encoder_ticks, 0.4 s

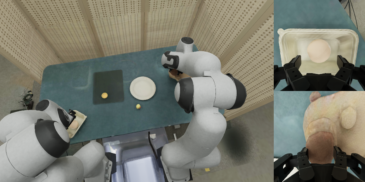R joints -5 20 -5 -120 3 139 -25, 576 -348 118, 0 0 -100, -53 -85 0, 47. L joints 38 -7 -7 -168 0 160 110, 279 425 73, -2 0 -100, -84 55 2, 76. Camera 2 -19 1063, 43 -3 -90, -10 -100 -1
1991,2271,1993,684,2082,3633,1768,47,2483,1965,1973,135,2049,3865,3296,76

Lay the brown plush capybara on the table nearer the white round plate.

1992,2258,1992,686,2079,3618,1769,7,2399,1824,1935,96,1971,3774,3255,76
